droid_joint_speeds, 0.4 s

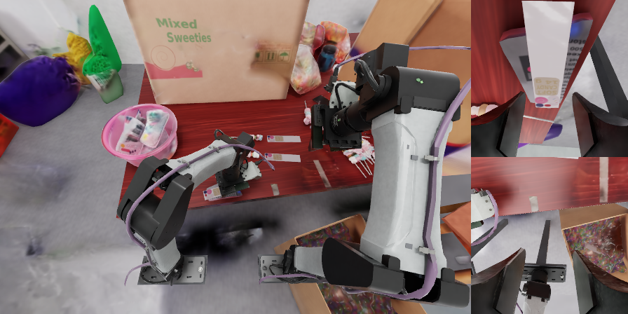R joints -12 86 110 -88 -6 -10, 274 -237 309, 46 1 -89, -1 -100 -2, 55. L joints -34 106 73 -57 0 39, 263 39 51, -1 0 -100, -95 -30 1, 56. Camera 0 0 700, 52 -2 -85, -1 -100 1

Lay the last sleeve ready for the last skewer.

[0.00, 0.00, 0.00, 0.00, 0.00, 0.00, 0.37, -0.02, 0.07, -0.02, 0.09, -0.01, 0.00, 0.37]
